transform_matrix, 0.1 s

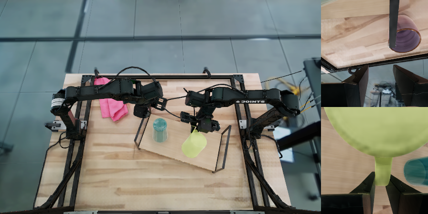R -23 -142 151, -44 32 -84, 16 95 28, 13. L 115 54 223, 38 -34 -86, 42 89 -16, 35. Camera -303 13 1038, 42 0 -91, 0 -100 0
right matrix: -0.881 0.163 -0.443 -0.023 0.014 0.947 0.320 -0.142 0.472 0.276 -0.837 0.151; gripper: 0.013
left matrix: -0.825 0.419 0.379 0.115 0.300 0.893 -0.336 0.054 -0.479 -0.164 -0.862 0.223; gripper: 0.035

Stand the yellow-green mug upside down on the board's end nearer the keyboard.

right matrix: -0.960 -0.084 -0.268 -0.008 -0.108 0.991 0.077 -0.167 0.259 0.103 -0.960 0.133; gripper: 0.000
left matrix: -0.948 0.250 0.199 0.160 0.224 0.964 -0.144 0.095 -0.228 -0.092 -0.969 0.188; gripper: 0.036
